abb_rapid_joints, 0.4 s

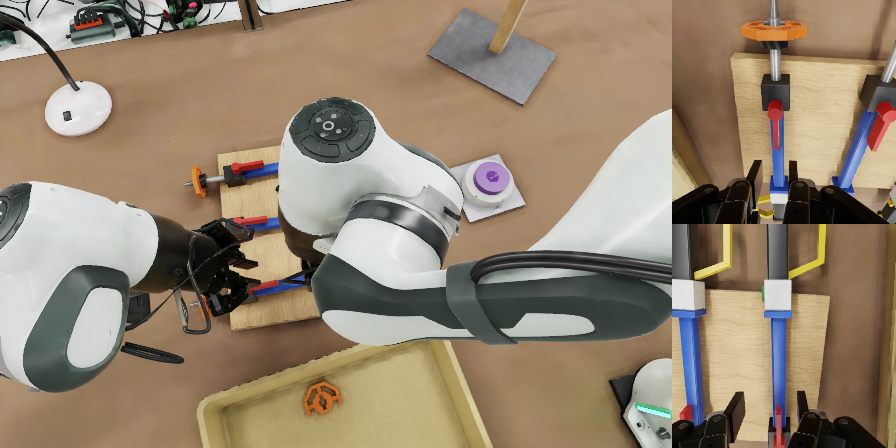R joints 56 22 0 -114 7 142 140, 347 3 131, 0 12 -99, -100 -1 0, 47. L joints 10 14 -59 -141 -22 166 -115, 347 92 136, 1 -42 -91, 100 0 1, 26. Camera 156 3 778, 35 -8 -93, -24 -97 0
T_ROB_R: MoveAbsJ [55.8,21.7,-0.1,-114.1,7.0,141.8,140.3], vmax, fine, tool0;
T_ROB_R: g_MoveTo 47.5;
T_ROB_L: MoveAbsJ [9.7,14.3,-59.4,-141.5,-22.4,165.7,-114.7], vmax, fine, tool0;
T_ROB_L: g_MoveTo 25.9;

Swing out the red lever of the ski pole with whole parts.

T_ROB_R: MoveAbsJ [56.2,28.6,0.4,-114.8,7.7,149.4,140.4], vmax, fine, tool0;
T_ROB_R: g_MoveTo 47.6;
T_ROB_L: MoveAbsJ [-3.8,23.7,-46.2,-139.5,-13.7,173.0,-119.3], vmax, fine, tool0;
T_ROB_L: g_MoveTo 25.6;
